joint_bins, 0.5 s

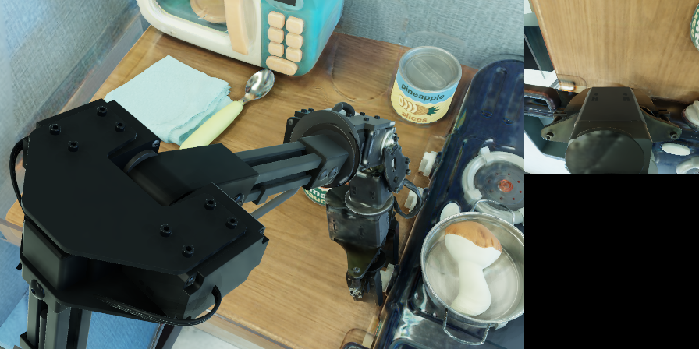R joints -15 18 19 -21 58 -97, 294 -127 31, -20 -28 -94, 97 5 -22, 38. Camera 33 -148 594, 46 25 -85, 48 -88 0

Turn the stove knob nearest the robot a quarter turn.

131 151 98 126 174 121 0
